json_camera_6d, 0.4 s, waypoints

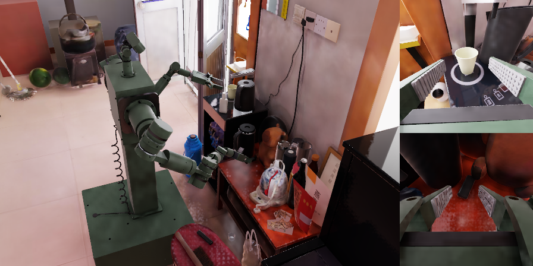R 285 160 2160, 49 20 85, 77 36 -53, 55. L 149 -320 2354, 94 28 21, 2 57 -82, 84. Camera 1385, 0 -83 -56
{"right": {"position": [0.285, 0.160, 2.160], "rotation": [0.411, -0.911, -0.021, 0.768, 0.359, -0.531], "gripper": 0.055}, "left": {"position": [0.149, -0.320, 2.354], "rotation": [0.347, -0.776, -0.527, 0.017, 0.567, -0.823], "gripper": 0.084}}

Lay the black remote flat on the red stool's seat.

{"right": {"position": [0.296, 0.166, 2.180], "rotation": [0.412, -0.911, -0.020, 0.768, 0.359, -0.530], "gripper": 0.056}, "left": {"position": [0.150, -0.320, 2.354], "rotation": [0.345, -0.778, -0.525, 0.013, 0.563, -0.826], "gripper": 0.085}}
